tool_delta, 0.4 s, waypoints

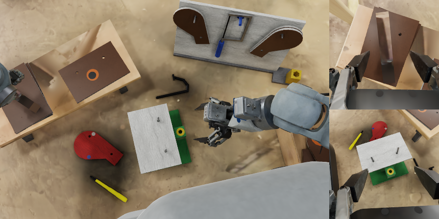R 85 910 172, -62 79 4, 6 0 100, 80. L -455 965 290, -27 94 22, 63 0 77, 69. Camera 1191, 0 97 23, 100 0 0

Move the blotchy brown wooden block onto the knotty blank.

R500500500500500500499 L481493564504500490501
